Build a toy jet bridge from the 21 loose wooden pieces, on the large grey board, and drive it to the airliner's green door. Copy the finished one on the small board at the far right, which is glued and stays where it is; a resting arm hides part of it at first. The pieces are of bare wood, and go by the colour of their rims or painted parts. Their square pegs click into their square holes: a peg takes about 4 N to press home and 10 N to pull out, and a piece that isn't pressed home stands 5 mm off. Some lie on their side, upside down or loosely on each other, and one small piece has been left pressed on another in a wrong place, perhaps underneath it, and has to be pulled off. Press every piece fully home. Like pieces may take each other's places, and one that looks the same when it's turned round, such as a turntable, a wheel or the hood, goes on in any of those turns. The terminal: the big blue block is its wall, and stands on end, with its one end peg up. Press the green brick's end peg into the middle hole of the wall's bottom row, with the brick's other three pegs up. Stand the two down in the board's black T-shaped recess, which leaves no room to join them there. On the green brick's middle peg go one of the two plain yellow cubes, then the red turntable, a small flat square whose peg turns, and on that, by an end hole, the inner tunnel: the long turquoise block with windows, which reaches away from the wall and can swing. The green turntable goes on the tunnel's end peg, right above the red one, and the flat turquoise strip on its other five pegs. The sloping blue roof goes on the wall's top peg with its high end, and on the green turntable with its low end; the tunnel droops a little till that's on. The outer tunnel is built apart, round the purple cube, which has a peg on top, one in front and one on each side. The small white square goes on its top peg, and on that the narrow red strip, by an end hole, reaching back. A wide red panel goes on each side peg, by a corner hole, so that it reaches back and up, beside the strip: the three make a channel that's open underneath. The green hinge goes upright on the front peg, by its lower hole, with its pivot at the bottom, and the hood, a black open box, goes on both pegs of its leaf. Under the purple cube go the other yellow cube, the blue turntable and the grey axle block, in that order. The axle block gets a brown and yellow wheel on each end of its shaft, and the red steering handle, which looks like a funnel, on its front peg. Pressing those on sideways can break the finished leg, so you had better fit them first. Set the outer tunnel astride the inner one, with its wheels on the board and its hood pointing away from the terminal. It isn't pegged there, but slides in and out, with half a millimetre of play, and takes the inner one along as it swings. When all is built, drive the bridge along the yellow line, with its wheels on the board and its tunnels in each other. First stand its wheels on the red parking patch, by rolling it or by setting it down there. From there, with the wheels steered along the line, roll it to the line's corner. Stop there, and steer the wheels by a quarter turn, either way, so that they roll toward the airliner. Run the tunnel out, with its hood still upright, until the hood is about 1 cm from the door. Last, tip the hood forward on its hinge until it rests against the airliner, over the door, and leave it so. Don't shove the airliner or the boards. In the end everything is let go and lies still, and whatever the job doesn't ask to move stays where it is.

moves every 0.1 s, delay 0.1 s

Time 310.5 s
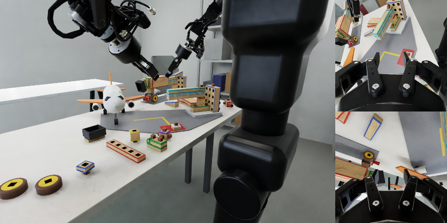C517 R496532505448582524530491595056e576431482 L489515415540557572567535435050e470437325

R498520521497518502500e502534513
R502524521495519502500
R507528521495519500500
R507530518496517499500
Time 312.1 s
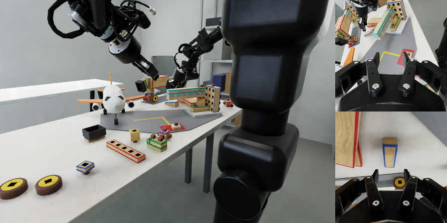C517 R503561523466586539576500566056e575464485 L489515415540557572567535435050e470437325

R501508501e503515498
R502509499498502500500
R501506499
R499502499
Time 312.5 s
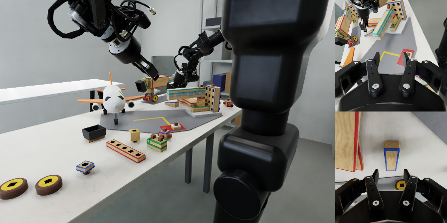C517 R504563524467586539577500564056e576468484 L489515415540557572567535435050e470437325

R499501498
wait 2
R498509500
R497516502
R498516502
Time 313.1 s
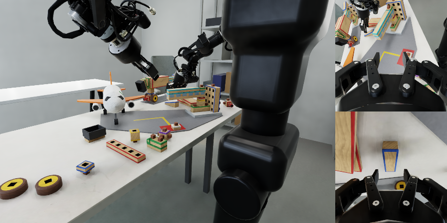C517 R503567524467586538577501564056e574470482 L489515415540557572567535435050e470437325

R499513502
R499511502
R500510502
R500509502500501499500e496513491
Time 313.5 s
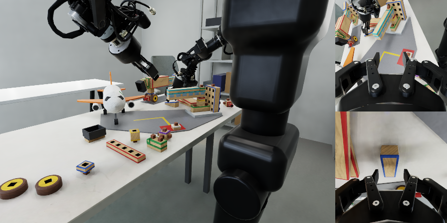C517 R502571525467586539577500564056e572474479 L489515415540557572567535435050e470437325

R500506501e498510493
R500507499
R499507501
R499507502
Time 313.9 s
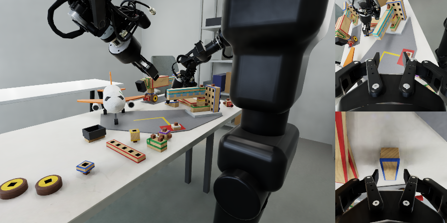C517 R502573525468586538578501563056e570477476 L489515415540557572567535435050e470437325

R500505501
R501502501500500499460
R501500500500499500460
R500500500501499500460
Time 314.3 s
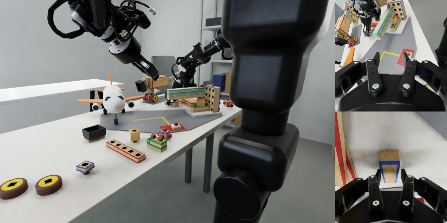C517 R501575524467587538577501564032e569478475 L489515415540557572567535435050e470437325

R501500502501500500468
R502500503501500499468
R501500500500500500468
hold
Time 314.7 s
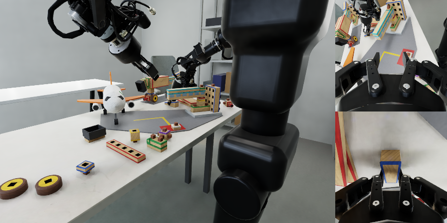C517 R502575525468586538577500564032e569478475 L489515415540557572567535435050e470437325

hold
hold
hold
R499481500501499500490
R498462499502497500490
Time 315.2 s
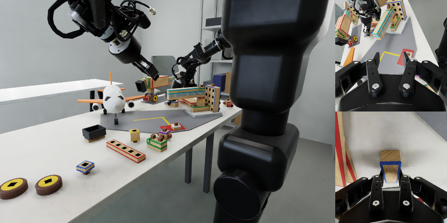C517 R502571524468587539576499565032e573474479 L489515415540557572567535435050e470437325

R493454495505490503490
R493460489508484504490
R496469485509482503490
R497472485509482502490
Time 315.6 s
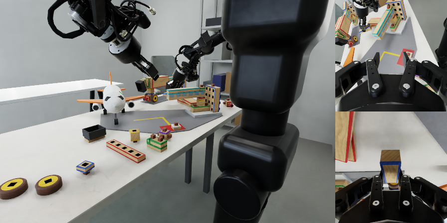C517 R499556519456581539561495579032e580464487 L489515415540557572567535435050e470437325

R499474483508482501490
R500475483508482501490
R503477482508482501490
R505479481508482500490
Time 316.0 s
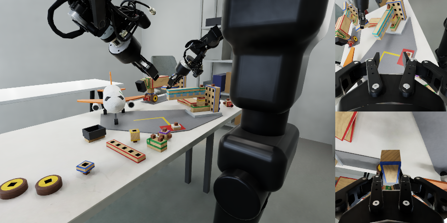C517 R499547513446576537542486590032e586457491 L489515415540557572567535435050e470437325

R508481480508482498490
R510482479507482498490
R514483479507482497490
R517484480507482495490
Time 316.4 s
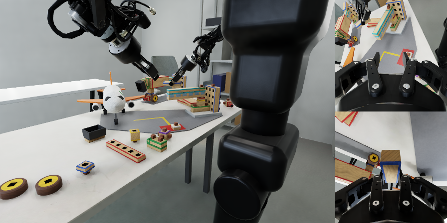C517 R503540504440574530517475595032e593450492 L489515415540557572567535435050e470437325

R522485479507483494490
R525485480506483493490
R529487480504485492490
R530487483504488492490
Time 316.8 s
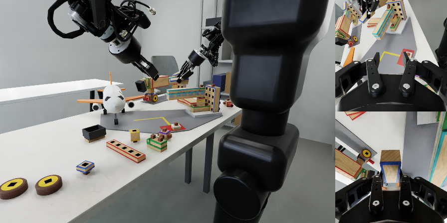C517 R513535496442579522491467594032e600442493 L489515415540557572567535435050e470437325

R527490486503490493490
R527491486501493493490
R531492486500494492490e514480495
R532493484500494491490e514479494
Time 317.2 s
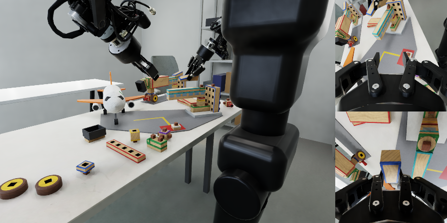C517 R526532489449584517476468591032e607436492 L489515415540557572567535435050e470437325

R521494490500496494490
R518496489499498496490
R522499489498500496490
R522500489497500496490e508488495
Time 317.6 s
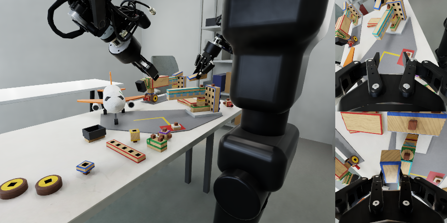C517 R535531484456589514470471591032e611431490 L489515415540557572567535435050e470437325

R517499491498500497490e504486494
R513498493499499497490
R508498495
R507502497
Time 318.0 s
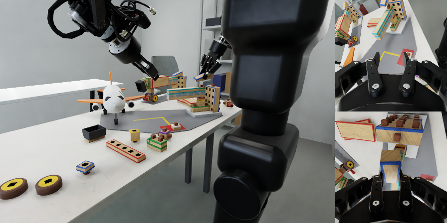C517 R541531481459591511469474592032e613427489 L489515415540557572567535435050e470437325

R506505498499500499490e495493498
R506507498e493492497
R505505499
R505505499
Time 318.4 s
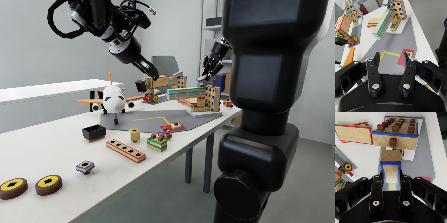C517 R543533481460591511469475592032e613426488 L489515415540557572567535435050e470437325

R504505498499500499490
R503504498e495496499
R501502499e495496499
hold
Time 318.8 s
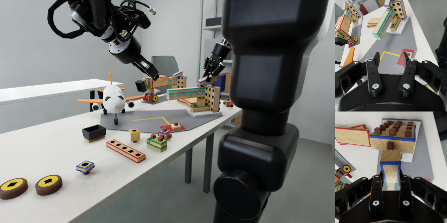C517 R544534480461591510469477592032e612426488 L489515415540557572567535435050e470437325

hold
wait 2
R501503500501500498490
R501505502502500497490
R501506502
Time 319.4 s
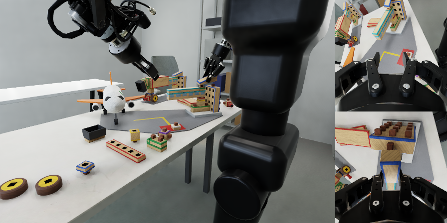C517 R545535481463592511469476592032e610425488 L489515415540557572567535435050e470437325

R500505501
R501502503e496495498
R502500506e499493497
R504498507
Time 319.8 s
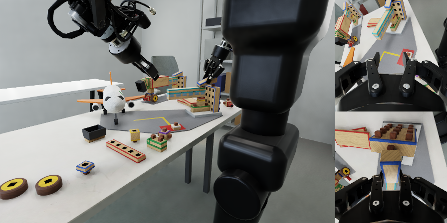C517 R545536482463592511468476592032e609425488 L489515415540557572567535435050e470437325

R504498506500502500490
R503498504
R502499502
hold
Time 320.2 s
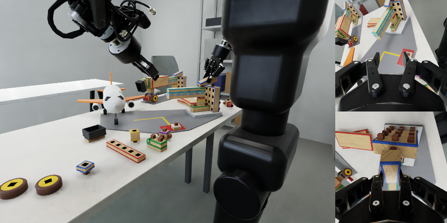C517 R546535483463592512469476592032e610424487 L489515415540557572567535435050e470437325

R502501501
R502501501
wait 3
R502502500494502501490
R502504500489504503490
R503504503489504504490
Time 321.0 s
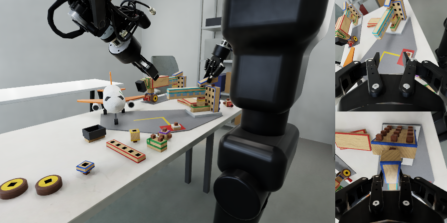C517 R546536482461592505472483595032e613424487 L489515415540557572567535435050e470437325

R504504502491503504490
R502503502495502503490
R502502502
hold
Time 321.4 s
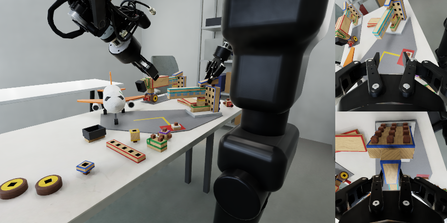C517 R547537482458591499475490596032e617426488 L489515415540557572567535435050e470437325

hold
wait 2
R499499501503494498490
R497497502506488497490
R497496501509492496490
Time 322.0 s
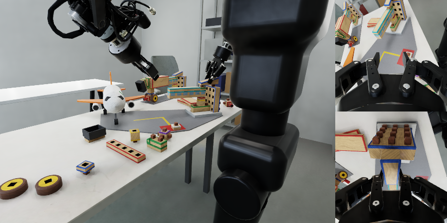C517 R547537483460592499467487593032e616426488 L489515415540557572567535435050e470437325

R497496500511499497490
R497497497508501498490
R497499497504500499490
R497499499
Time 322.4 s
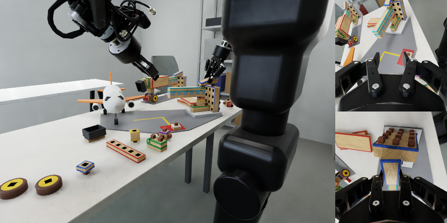C517 R547536484464593509467478592032e612424487 L489515415540557572567535435050e470437325

R498499500
hold
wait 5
R499499500498501499490
R499500500496502498490
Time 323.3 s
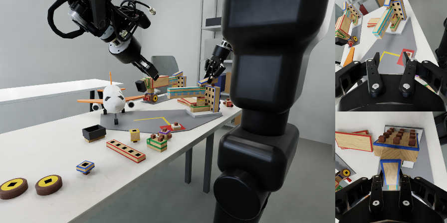C517 R547536484465593508467480592032e611424487 L489515415540557572567535435050e470437325

R498500500494502499490
R499500500493502499490
R499500501494502499490
R500501501495502500490e498497499
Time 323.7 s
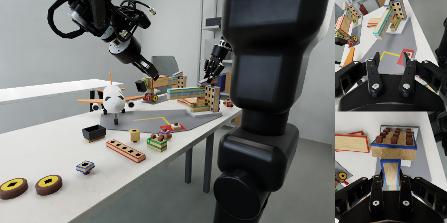C517 R547537483466594502469487594032e611424487 L489515415540557572567535435050e470437325

R500501500495502500490
R501501500496502500490
R501501500498502500490
R501502499498502501490
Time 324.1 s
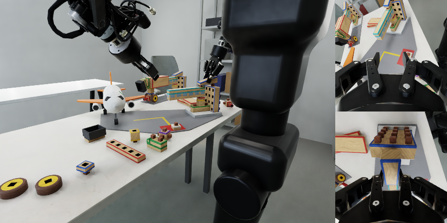C517 R546537483466594498471491595032e611423487 L489515415540557572567535435050e470437325

R501502499
R502501499
hold
hold
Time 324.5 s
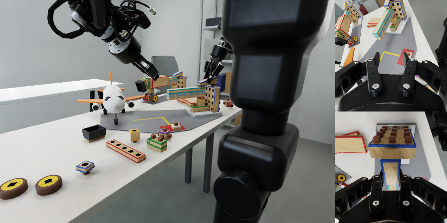C517 R547537483465594499472491596032e609423487 L489515415540557572567535435050e470437325

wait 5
R498499499505498498490
R497497498509496495490
R495496496511496494490
R493496496512497494490
R493498495508498497490
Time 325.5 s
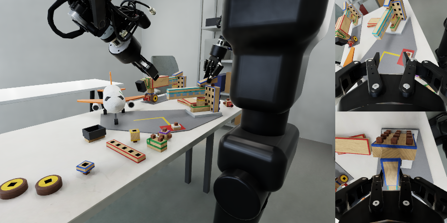C517 R547536484473596512468480593032e603421486 L489515415540557572567535435050e470437325

R494499496504498500490e481491493
R496500498e487491493
R497499501
R497499500
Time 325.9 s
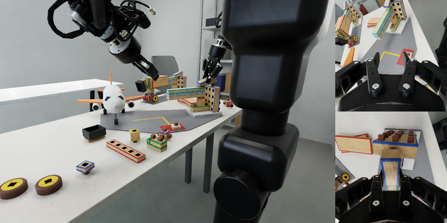C517 R546536483473595513468478592032e598419484 L489515415540557572567535435050e470437325

R497499500
R498499500
R498499500
R498500500e496497497
Re496497498
hold
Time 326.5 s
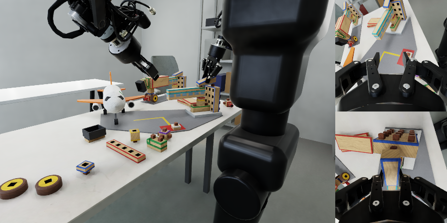C517 R545536483473595513467478592032e598418484 L489515415540557572567535435050e470437325

hold
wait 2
R500499500500500498490
R500499500499501496490
R500499500499500496490
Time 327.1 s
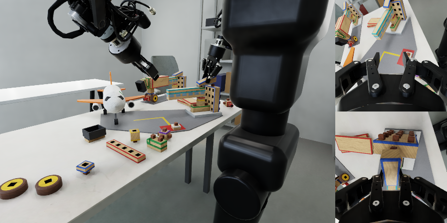C517 R546536483476596513467479592032e597417483 L489515415540557572567535435050e470437325

R500499500499500497490
R501500500498500499490e494494494
R501500500e494494494
R503500502499500499490
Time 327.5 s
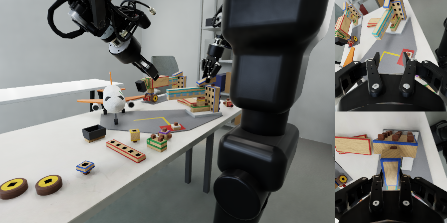C517 R546536483477597510467482593032e595416482 L489515415540557572567535435050e470437325

R502501501498500499490
R502501501497500501490
R502501501497501501490
R503501501
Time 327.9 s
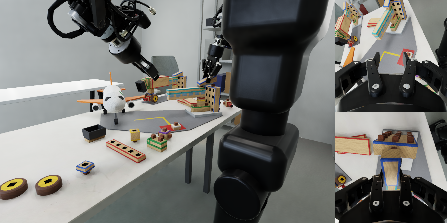C517 R546536483476597508467485593032e596416482 L489515415540557572567535435050e470437325

hold
hold
hold
hold
R501500500501500498490
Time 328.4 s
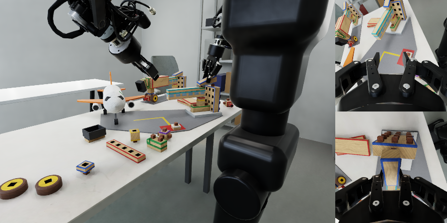C517 R547536483477597507467485593032e596416482 L489515415540557572567535435050e470437325

hold
R501499501
R501500501499500500490
R502500501
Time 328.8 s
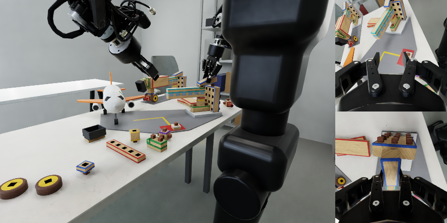C517 R547536483478597507467486593032e596416482 L489515415540557572567535435050e470437325

R501500501498501500490e497497497
R501501500e497497497
hold
hold
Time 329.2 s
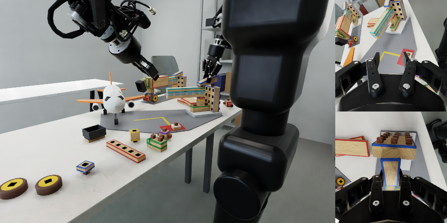C517 R547536483477597505468487594032e596415481 L489515415540557572567535435050e470437325

hold
hold
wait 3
R500500500498500501490
R500501500497500501490
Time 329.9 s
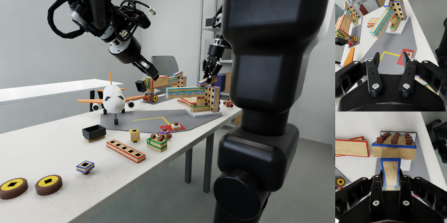C517 R547537483477597504467488594032e596415482 L489515415540557572567535435050e470437325

R500501500496500502490
R500502499496500503490
R500502499497501503490
R499502499497502503490
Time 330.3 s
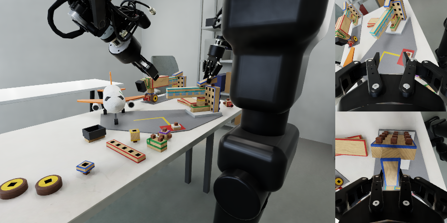C517 R547537483475597501468491594032e598416483 L489515415540557572567535435050e470437325

R499501498498502503490
R499501498499503503490
R499501497
R499500497
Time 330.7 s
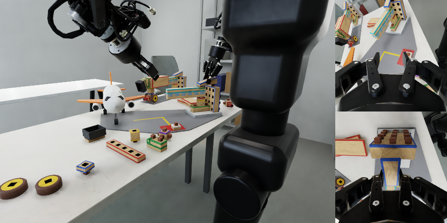C517 R547538483472596501472491595032e599417483 L489515415540557572567535435050e470437325

hold
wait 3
R499500499
R499501498500500502490
R499501499500500503490
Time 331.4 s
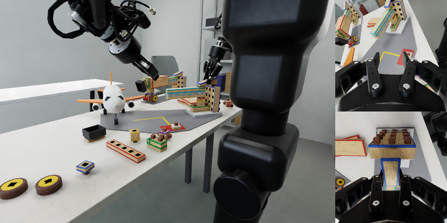C517 R546538482470595501472491595032e600418484 L489515415540557572567535435050e470437325

R500501500499499503490
R500501501499498502490
R501501501499497501490
R501501502500497500490
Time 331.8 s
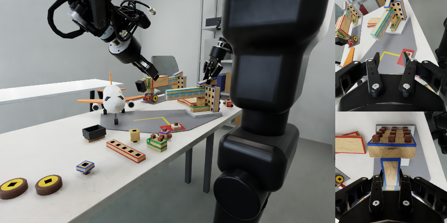C517 R546538482467595499469491595032e601418484 L489515415540557572567535435050e470437325

R501501502500497499490
R502501502
R502501502499499500490
R503501502
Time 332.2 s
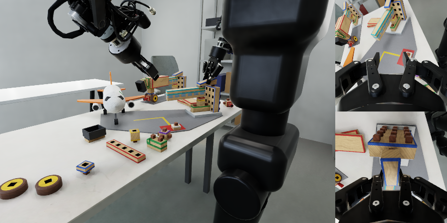C517 R546538482468595497466492594032e602418484 L489515415540557572567535435050e470437325

R504501503499500500490
R503501503498500500490
R503502502497501500490
R502502502
